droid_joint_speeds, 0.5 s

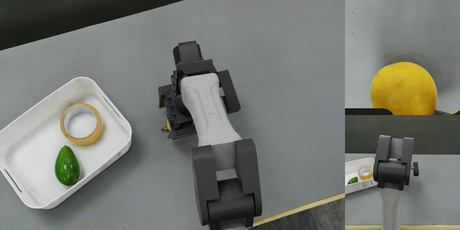R joints -29 115 83 -56 -5 83, 358 -131 34, 8 5 -100, -92 38 -5, 74. Camera 83 68 1040, 26 -21 -94, -62 -78 0

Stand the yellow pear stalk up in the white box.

[0.00, 0.00, -0.01, 0.01, 0.00, 0.00, 0.00]
